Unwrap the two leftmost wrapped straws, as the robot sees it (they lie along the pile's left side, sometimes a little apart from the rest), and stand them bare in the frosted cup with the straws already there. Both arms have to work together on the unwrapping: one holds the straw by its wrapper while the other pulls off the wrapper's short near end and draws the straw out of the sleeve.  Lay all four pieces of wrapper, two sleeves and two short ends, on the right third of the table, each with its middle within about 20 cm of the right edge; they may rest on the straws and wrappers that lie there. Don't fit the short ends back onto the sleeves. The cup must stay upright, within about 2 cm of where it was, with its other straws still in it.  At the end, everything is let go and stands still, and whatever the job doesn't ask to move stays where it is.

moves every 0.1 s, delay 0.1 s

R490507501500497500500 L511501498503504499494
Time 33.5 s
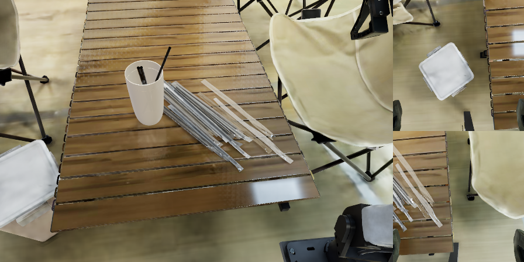C553 R580565348496588547600501508098 L404566331495589545600501509098

R480515502501494500500 L521503495505509498494
R462527504502489500489 L542505490511517496485
R451531507505486501489 L557503487516523494488
R444532511508485502487 L567501487520527493482
R443531516510486502492 L569499490521529492488
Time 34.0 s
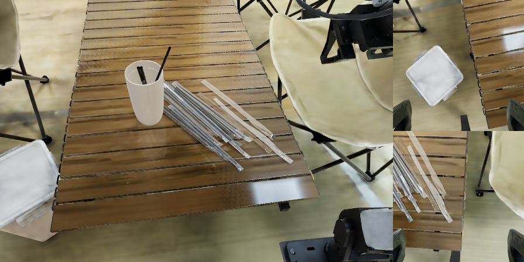C553 R567577346489591541597502523087 L416570327505586552600499493079

R442530519511487503488 L569500493521529491483
R442529521511487503492 L568500494521528491488
R442529521511487504489 L568499493521527490482
R440531522511486504492 L568497493522526489488
R438534522510486505488 L560494496520522489486
